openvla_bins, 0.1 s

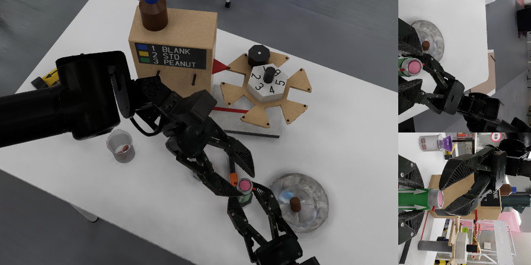R 85 111 749, -42 -81 40, 91 -38 18, 32. L 86 96 705, 72 64 27, -54 76 -37, 39. Camera 826, 0 -44 -90

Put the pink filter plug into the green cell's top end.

128 128 128 128 128 128 54 123 123 123 127 128 128 107
